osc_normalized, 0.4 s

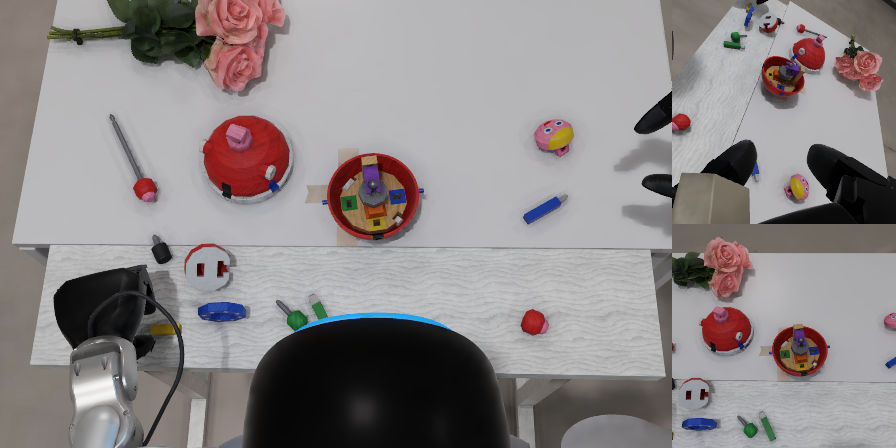R 300 -250 203, 13 82 -55, 89 15 43, 37, tips -11 54 128, -15 99 125, -48 36 55. L 196 260 32, 2 -16 -99, 100 5 1, 23, tips 18 69 123, 18 98 128, 51 47 52. Camera -1 2 845, 35 5 -93, -1 -100 -6

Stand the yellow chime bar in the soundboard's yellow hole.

[0.000, 0.000, 0.000, 0.000, 0.000, 0.000, 0.08, 0.000, 0.000, 0.000, 0.000, 0.000, 0.000, 0.000, 0.000, 0.000, -0.006, -0.004, -0.060, 0.011, 0.002, 0.010, 0.40, 0.000, 0.000, 0.000, 0.000, 0.000, 0.000, 0.000, 0.000, 0.000]
